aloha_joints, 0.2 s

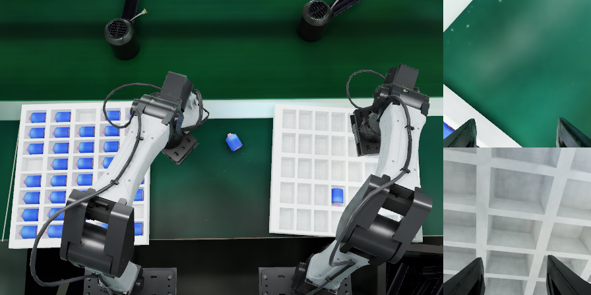R joints -23 108 82 -65 0 62, 321 -332 86, 0 1 -100, -99 -10 0, 48. L joints -18 102 75 -60 0 22, 314 100 83, 3 -1 -100, -64 -77 -2, 60. Camera 49 -9 1060, 26 0 -97, -1 -100 0
[-0.311, 1.785, 1.301, -1.052, -0.001, 0.389, 0.61, -0.396, 1.887, 1.440, -1.133, -0.007, 1.077, 0.49]

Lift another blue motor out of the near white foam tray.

[-0.412, 1.888, 1.421, -1.098, 0.000, 0.368, 0.61, -0.510, 1.945, 1.538, -1.162, -0.004, 1.014, 0.48]
